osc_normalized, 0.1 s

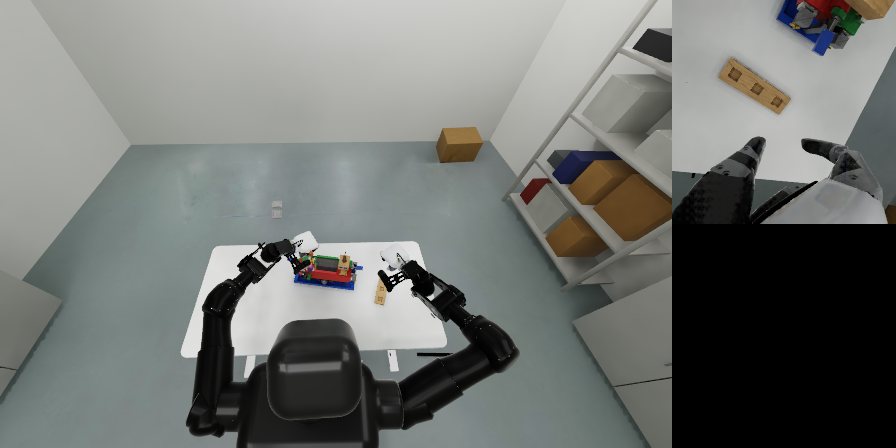R 469 -277 242, 20 7 -98, 92 33 21, 29, tips -1 124 193, 0 172 211, -15 121 160, -37 126 155, -59 132 151. L 568 34 183, 16 -9 -98, 55 -82 16, 15, tips 6 110 200, 7 160 212, 18 115 159, 40 119 155, 62 123 151. Camera -51 -45 1141, 63 -3 -77, -3 -100 2

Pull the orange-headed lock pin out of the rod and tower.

[0.000, 0.000, 0.000, 0.000, 0.000, 0.000, 0.29, 0.000, 0.000, 0.000, 0.000, 0.000, 0.000, 0.000, 0.000, 0.000, 0.000, 0.000, 0.000, 0.000, 0.000, 0.000, 0.000, 0.002, -0.023, 0.000, 0.000, 0.000, 1.00, 0.000, 0.000, 0.000, 0.000, 0.000, 0.000, 0.000, 0.000, 0.000, 0.000, 0.000, 0.000, 0.000, 0.000, 0.000]
